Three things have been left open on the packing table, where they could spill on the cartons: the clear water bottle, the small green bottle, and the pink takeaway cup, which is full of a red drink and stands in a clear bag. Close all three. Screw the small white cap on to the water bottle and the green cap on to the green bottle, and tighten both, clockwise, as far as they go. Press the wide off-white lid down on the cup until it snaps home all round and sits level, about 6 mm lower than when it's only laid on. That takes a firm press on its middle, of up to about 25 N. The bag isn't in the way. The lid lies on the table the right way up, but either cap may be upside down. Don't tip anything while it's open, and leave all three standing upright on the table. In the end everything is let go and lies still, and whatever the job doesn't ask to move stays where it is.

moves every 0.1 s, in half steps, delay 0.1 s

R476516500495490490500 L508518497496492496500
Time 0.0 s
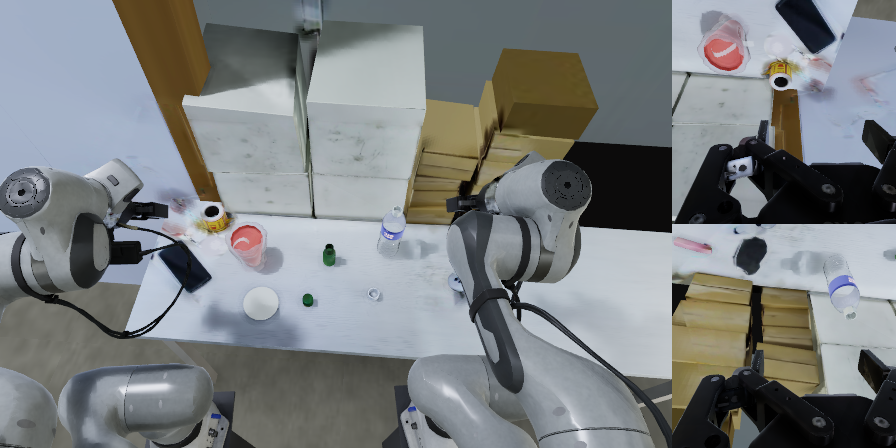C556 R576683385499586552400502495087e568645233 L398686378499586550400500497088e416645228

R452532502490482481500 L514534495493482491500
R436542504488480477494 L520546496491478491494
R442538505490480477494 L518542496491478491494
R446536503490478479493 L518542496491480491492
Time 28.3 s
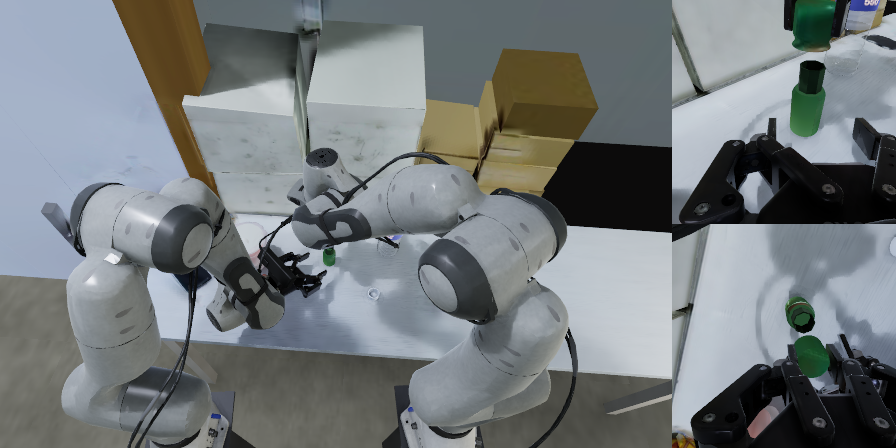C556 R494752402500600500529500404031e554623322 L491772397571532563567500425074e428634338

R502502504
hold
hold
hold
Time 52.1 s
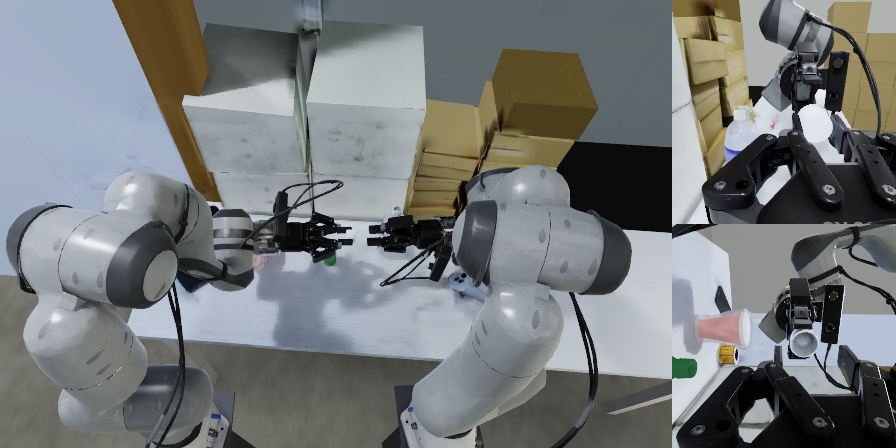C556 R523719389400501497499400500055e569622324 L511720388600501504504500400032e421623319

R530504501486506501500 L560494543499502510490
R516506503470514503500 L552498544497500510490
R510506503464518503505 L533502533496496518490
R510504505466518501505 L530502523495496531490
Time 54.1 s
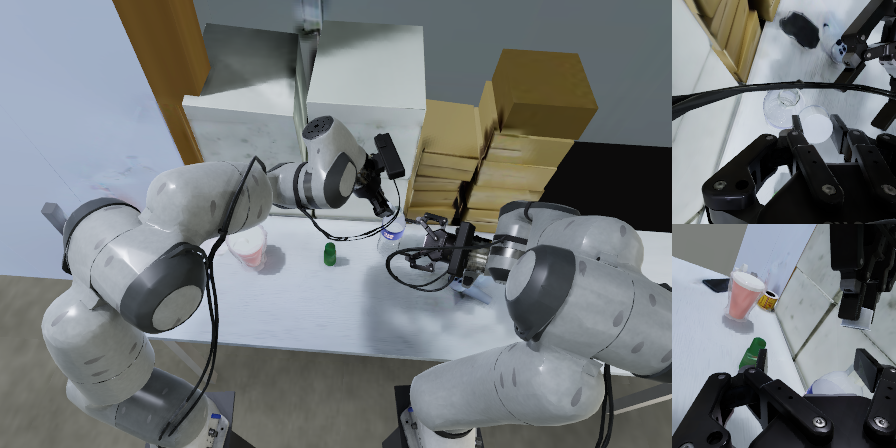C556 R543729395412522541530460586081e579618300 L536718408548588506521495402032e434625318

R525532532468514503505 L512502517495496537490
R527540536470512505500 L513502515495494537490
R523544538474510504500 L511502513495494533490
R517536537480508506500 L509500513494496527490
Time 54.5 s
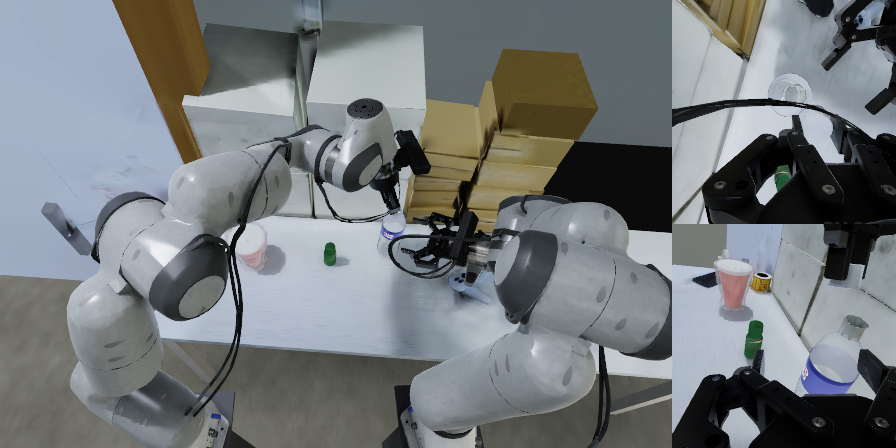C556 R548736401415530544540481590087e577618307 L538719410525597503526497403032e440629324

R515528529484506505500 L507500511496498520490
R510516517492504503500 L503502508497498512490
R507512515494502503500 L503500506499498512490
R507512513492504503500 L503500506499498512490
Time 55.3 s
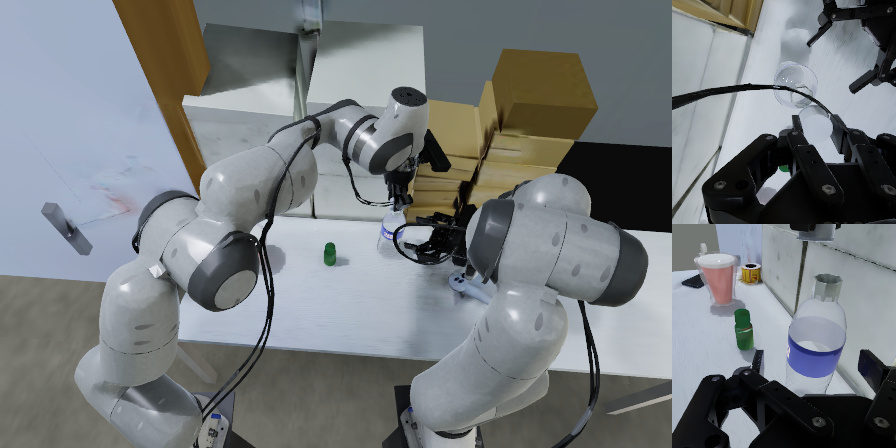C556 R552744408416532543545497589087e573622323 L540718412505600500528498404032e449637330

R505510512 L502502504499498508490e528516498
R505512512496502502500 L506502501499500508490
R503508510
R501502506 L499502506
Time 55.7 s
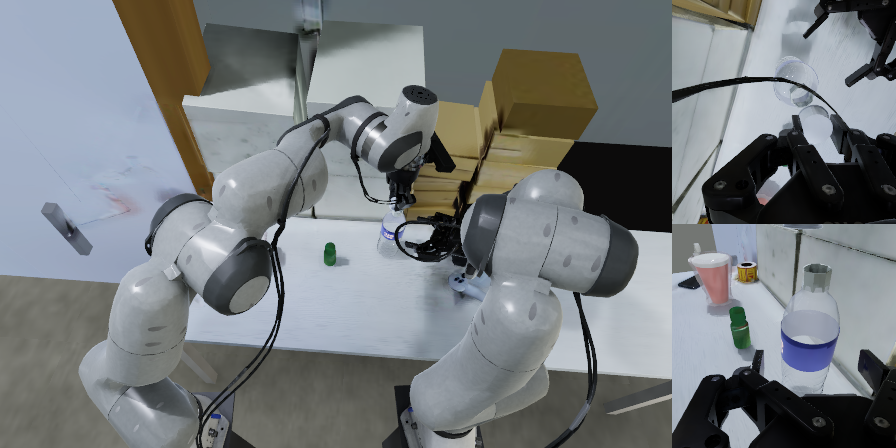C556 R553746409416533543546500589087e572623326 L541718412500600499529499404032e453639330

hold
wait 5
R481508512
R464514523
R468516521
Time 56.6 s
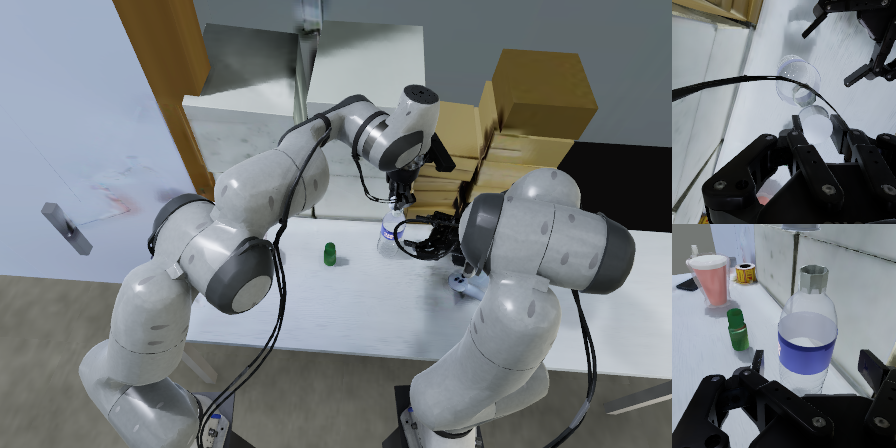C556 R551746411416532544547500588087e571623327 L541718412500600499529499404032e454640331

R476516518
R483510514
R475510512
R483510510
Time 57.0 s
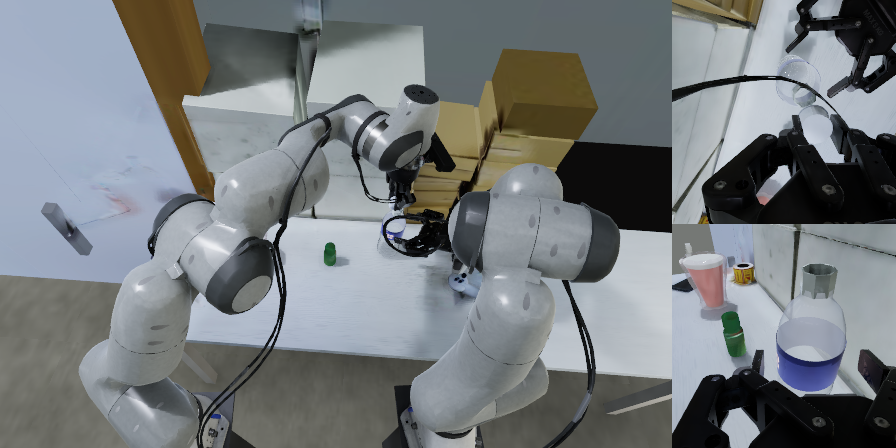C556 R546749414416532544547501589087e569625330 L541718412500600499529499404032e454640331

R489506509
R493506509
R487508509
R487510509
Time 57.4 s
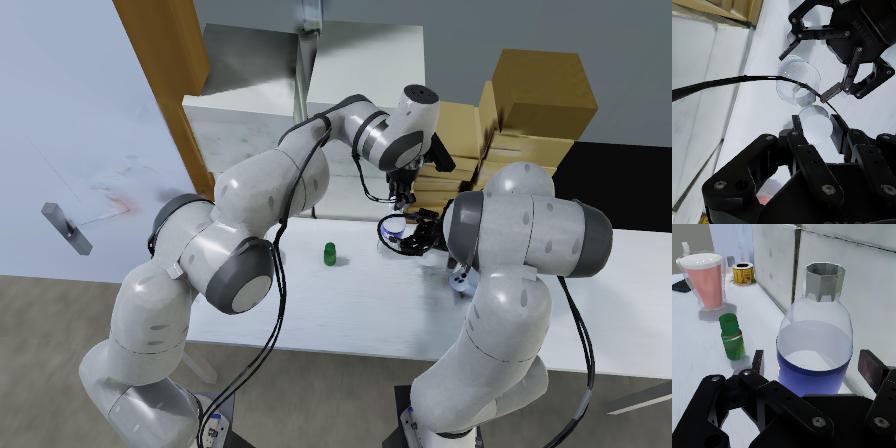C556 R543750416416532544547501589087e567626332 L541718412500600499529499404032e454640331

R487508509
R489506509
R491506507
R496504504500500498460
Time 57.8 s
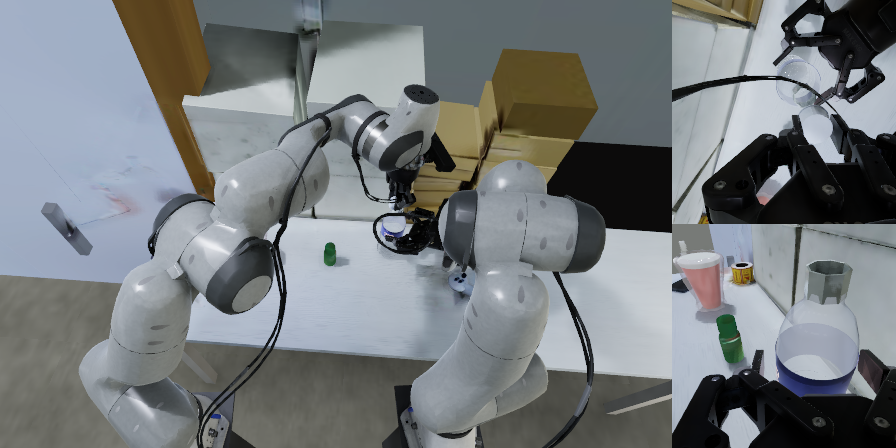C556 R540751417416532544546501589087e566626333 L541718412500600499529499404032e454640331

R500504502500500498460
R500502500500500500460
R498500500500500500460
R498500500500500500460
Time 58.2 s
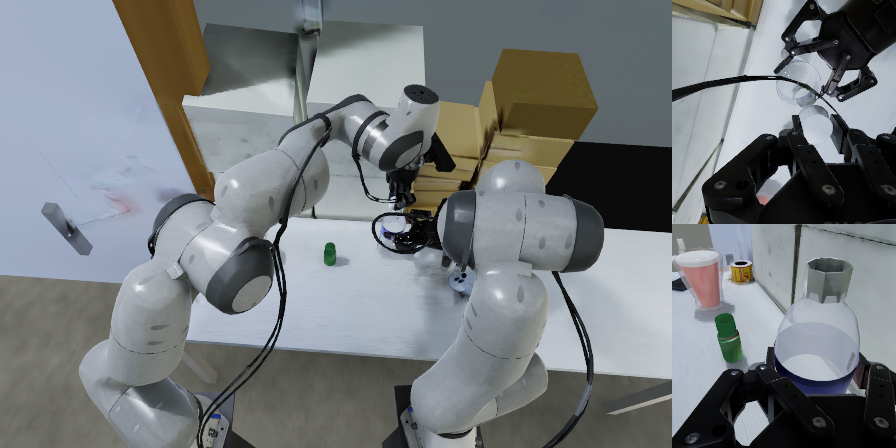C556 R540751417416533544547501588067e566626333 L541718412500600499529499404032e454640331

R498500500500500500460
R500500500500500500460
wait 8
L509514505
L517526511
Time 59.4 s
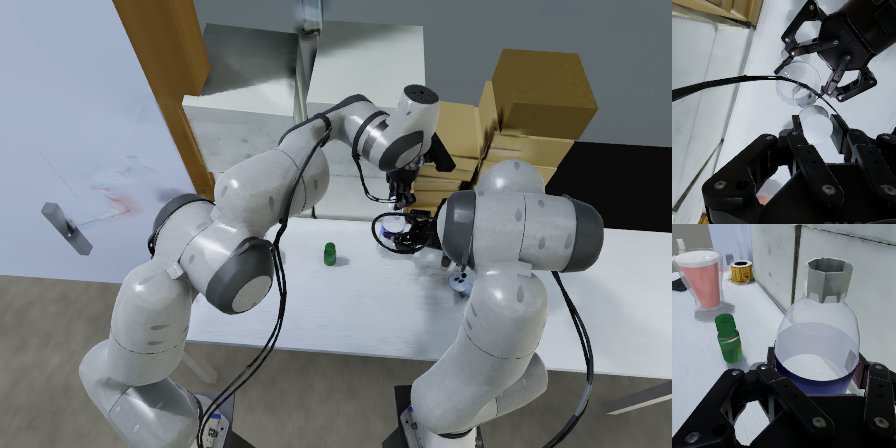C556 R540751417416533544547501588066e566626333 L541719413500600499529499404032e454641332

L519536512
L513530511
L505514506
L500510502
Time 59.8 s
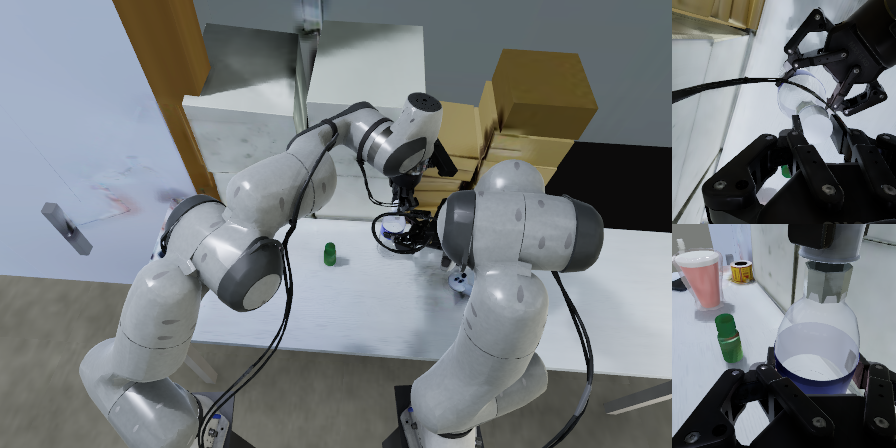C556 R540751417416533544547501588066e566626333 L544725414499600499529499404032e457644333

L500516500e511500489
L500520500e513500489
L502512500
L502508500
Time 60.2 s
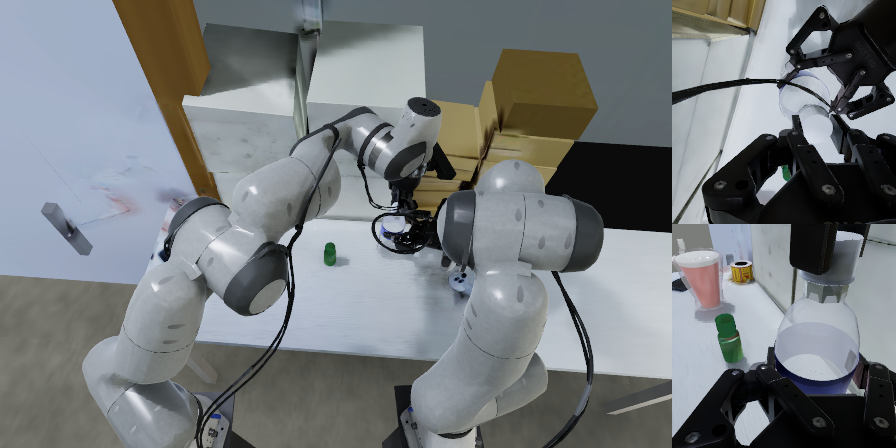C556 R540751417416533544547501588066e566626333 L543728415499600500529500404032e458645332

L502510500
L502516500
L502516500
L502510498
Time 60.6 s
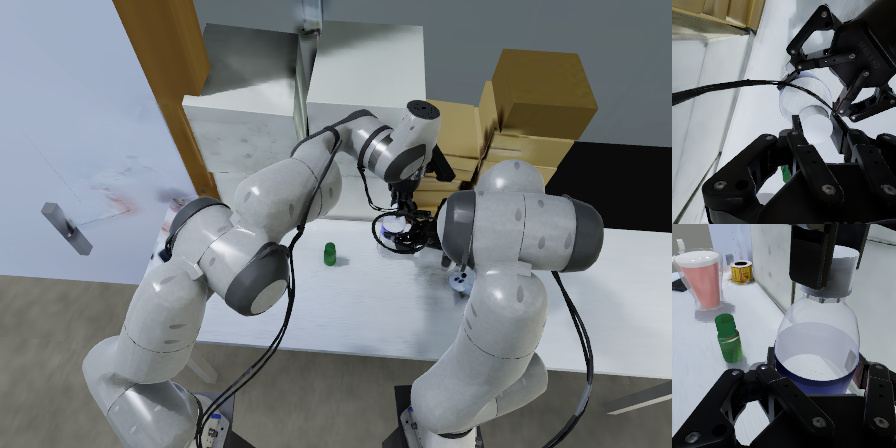C556 R540751417416533544547501588066e566626333 L543730415499600499529500404032e459645332

L502504498e505498493
hold
L502504498
L502504498
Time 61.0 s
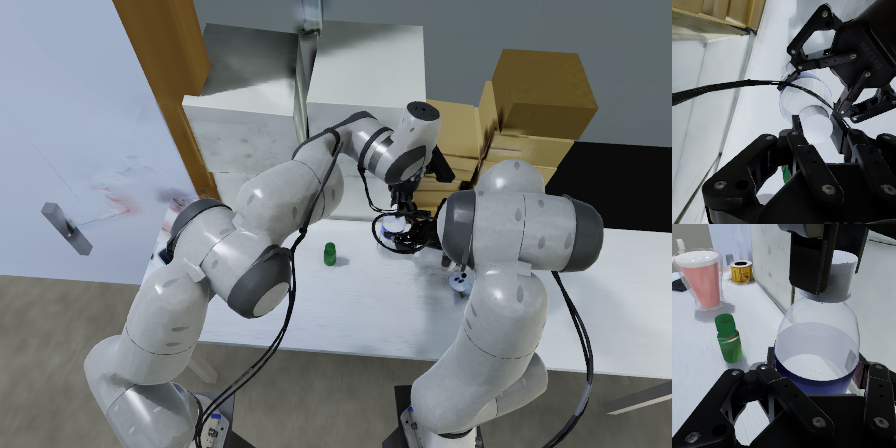C556 R540751417416533544547501588066e566626333 L543730415499600500529500404032e459645332

L502504498
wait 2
L500508500
L500514500
L500514500500534498490
L500514500500566498490
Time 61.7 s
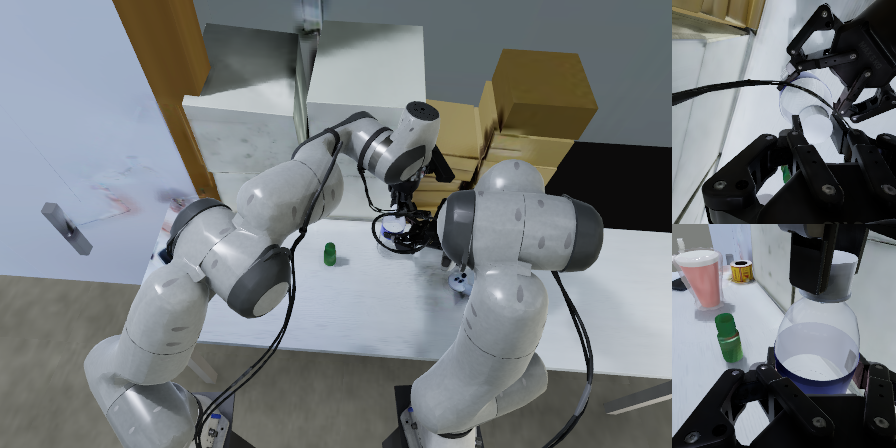C556 R540751417416533544547501588066e566626333 L543730415499600500524500403032e459645332

L500512500498578498490
L500510498498578500490
L500510498500578500490
L500510498500578500490
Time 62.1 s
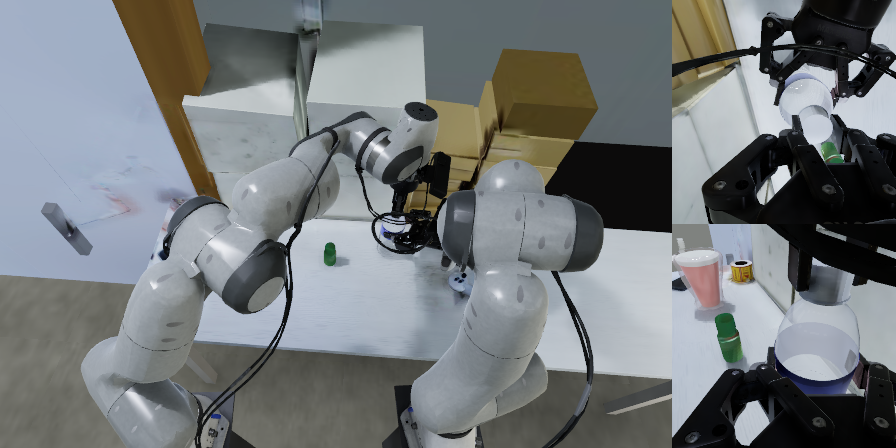C556 R540751417416533544547500589066e566626333 L543731415499600500469500405032e457645333

L500512498498578500490
L500512498498578500490
L500512498498578500490
L500512498498578500490
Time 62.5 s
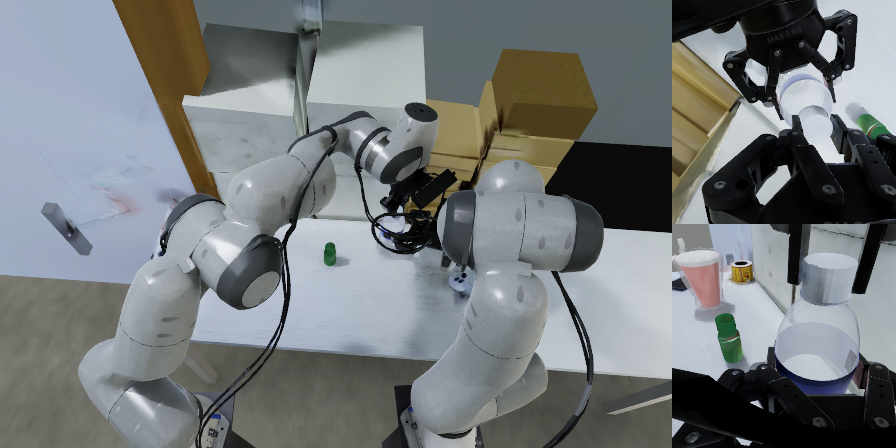C556 R540751417416533544547500588066e566626333 L543731415499600500417499444032e456645335

L500512498498578500490
L500500500500500500490
L500500500500500500490
L500500500500516500490
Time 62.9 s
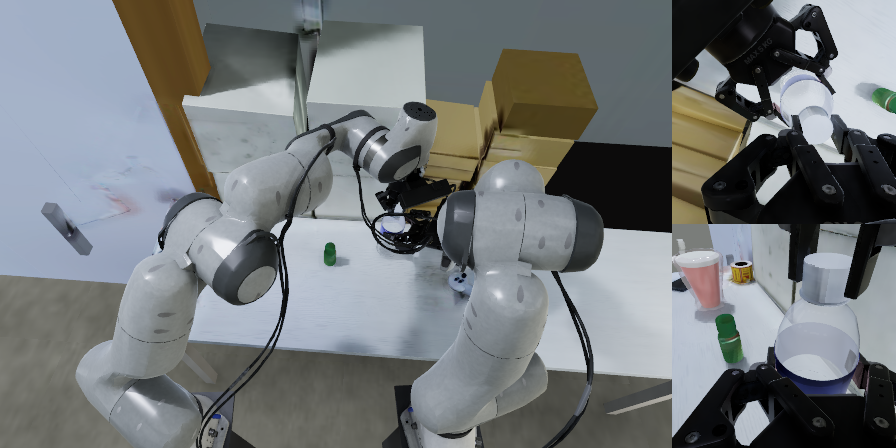C556 R540751417416533544547500588066e566626333 L543731415500600500407500463033e455645336

L500500500500512500490
L500506500500508500490
L500510500500516500490
L500510500500520500490
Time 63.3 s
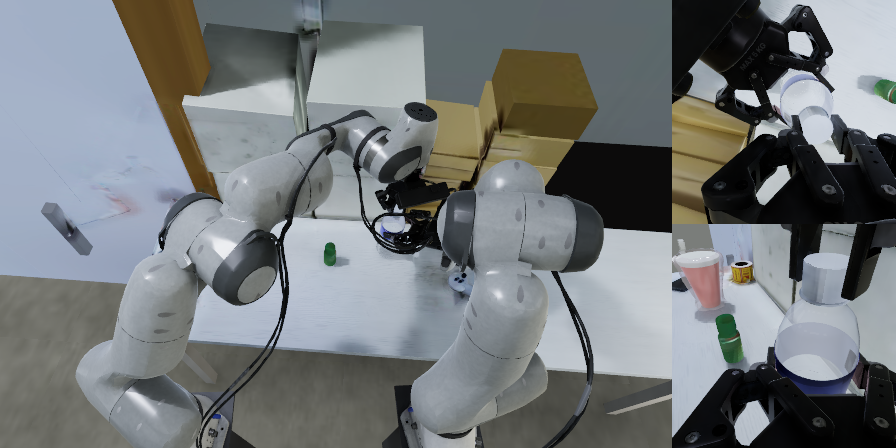C556 R540751417416533544547501588066e566626333 L543731415499600500404499472033e455645336

L500510500500522500490
L500510500500512500490
L500508500
L500508498
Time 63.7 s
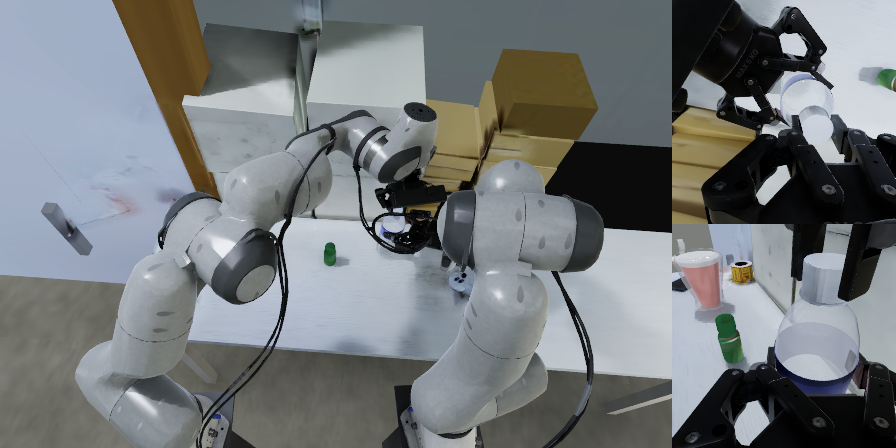C556 R540751417416533544547501588066e566626333 L543731415500600500402500482033e454645336

L500508498
L500508498
L500508498
L500508498
L500508498
L500510498500512500490
L500512500500522500490
L500500500500500500490
L500500500500500500490
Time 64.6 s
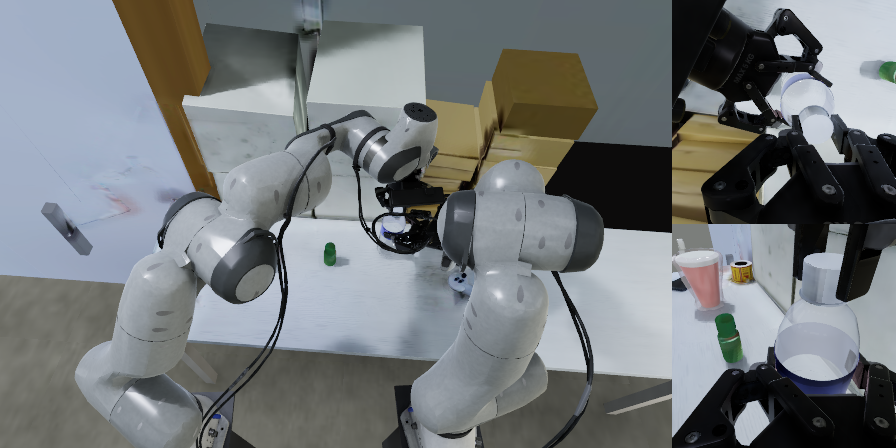C556 R540751417416533544547500588066e566626333 L543731415500600500401500488032e454645337

hold
hold
hold
hold
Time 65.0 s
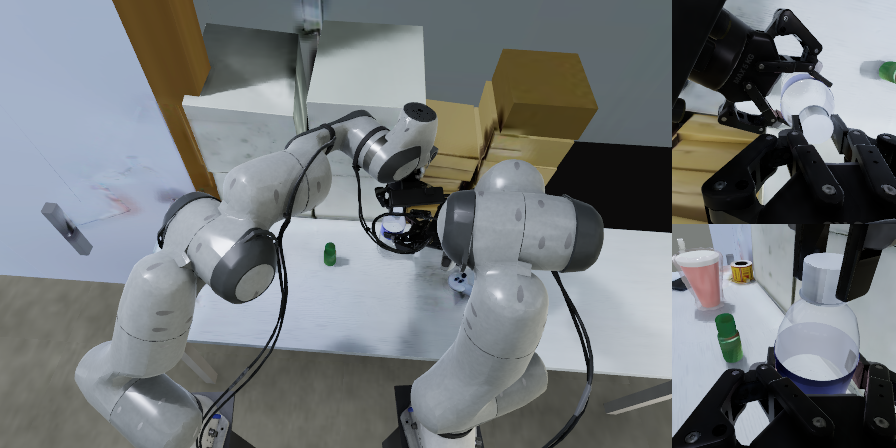C556 R540751417416533544546500589066e566626333 L543731415500600500401500489032e454645337

R500500500500500500521 L500500500500500500524
R500500500500500500521 L500500500500500500524
R500500500500500500521 L500498500500500500524
R502500498500500500515 L500498500500500500517
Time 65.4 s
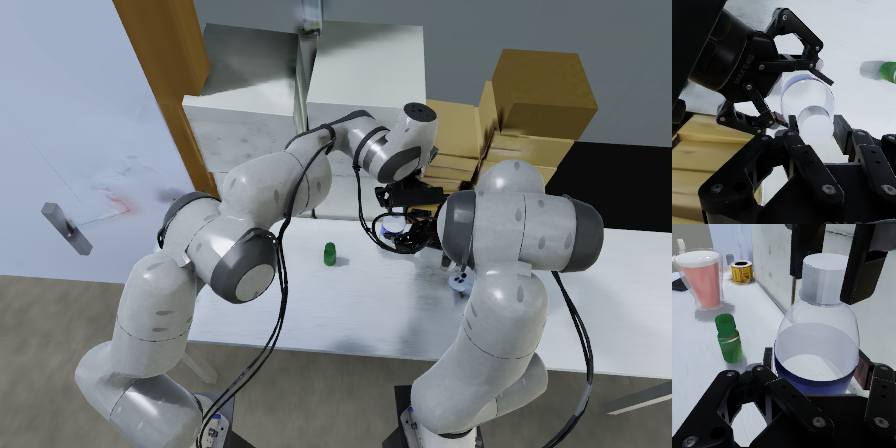C556 R540751417416533544547500589076e566626333 L543731415500600500401500490043e454645337

R504500498500500500507 L500496500500500500508
R504500498 L500494500
R527490486 L498466500
R548482474 L498440500
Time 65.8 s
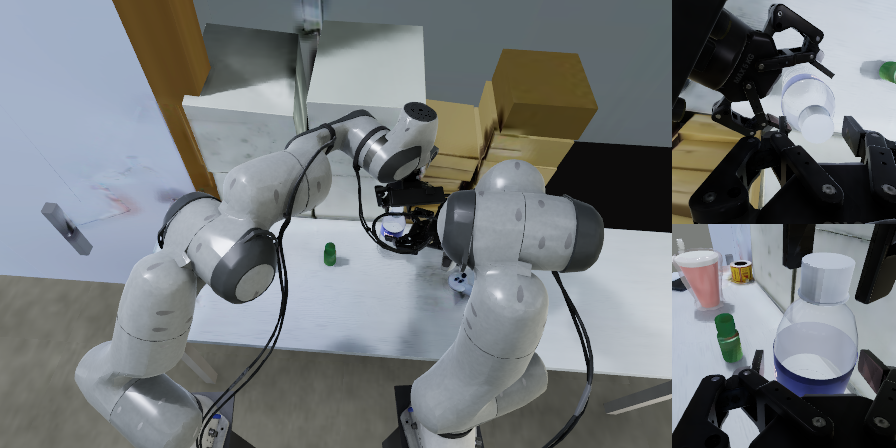C556 R541751417416533544547500588087e566626333 L543730416500600500401500489056e454645336

R544480476 L498448498
R534474477 L498456496
R528472477 L502460498
R542458476 L500448498
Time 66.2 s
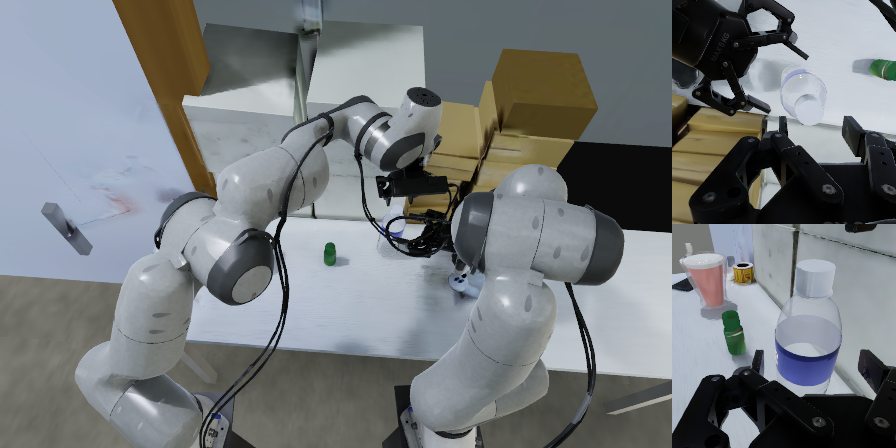C556 R550747412416533544546500589087e571623326 L543719416500600501401500489056e453643335

R546450474 L498452496
R522474482 L500480496
R503496494 L502496500
R496508498
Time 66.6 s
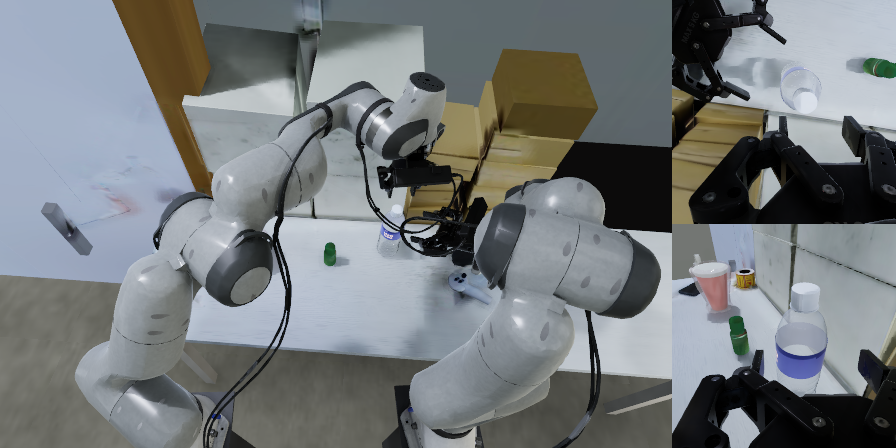C556 R556740409416532544547501588087e575621319 L543713415500600501401500489056e453643335

R498504502
hold
hold
hold
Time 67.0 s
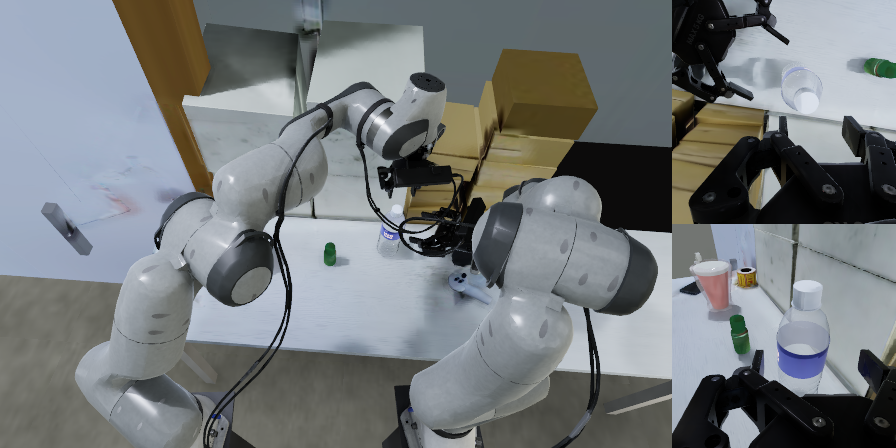C556 R555740409416533544546501589087e574621319 L543713416500600501401500489056e454643335

hold
hold
hold
hold
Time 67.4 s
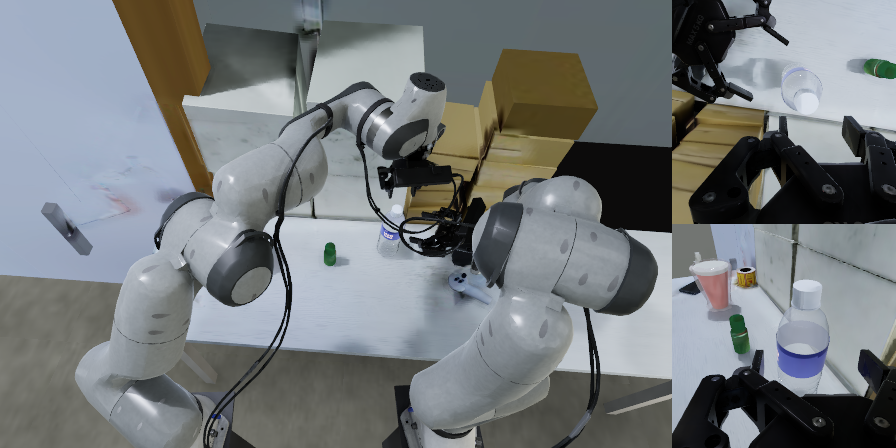C556 R555740409416533544547500588087e574621319 L543713415500600500401500490056e454643335

hold
hold
hold
hold
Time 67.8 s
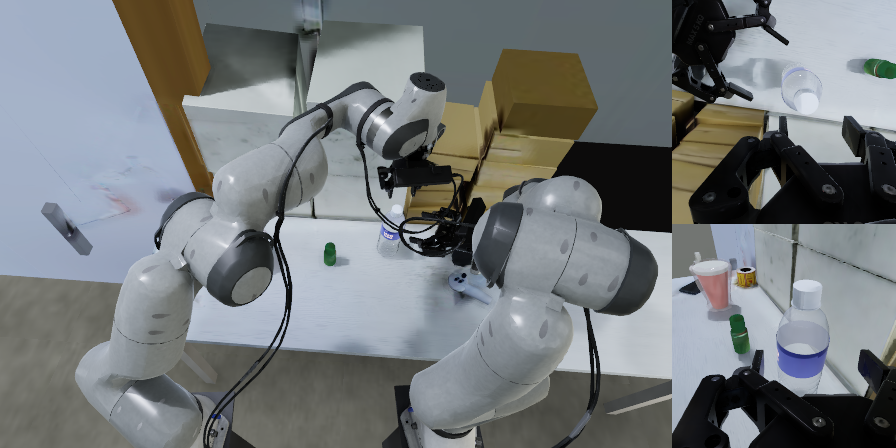C556 R555740409416533544547500588087e574621319 L543713415500600500401500490056e454643335

hold
hold
hold
hold
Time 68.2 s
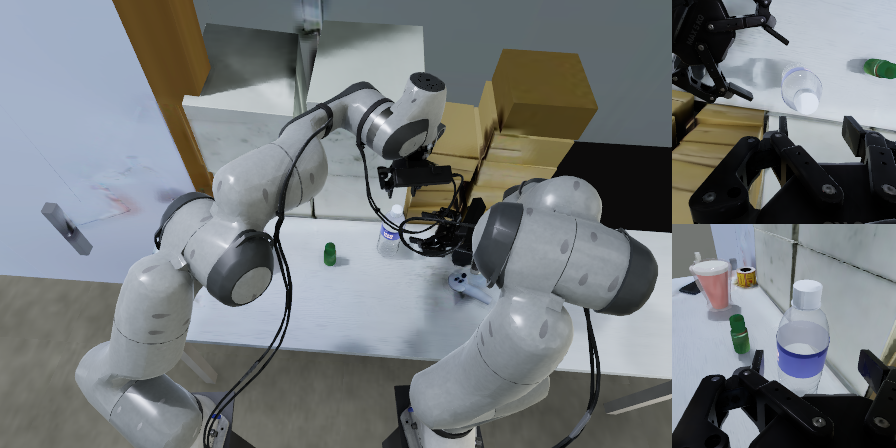C556 R555740409416533544547500588087e574621319 L543713415500600500401500490056e454643335

done
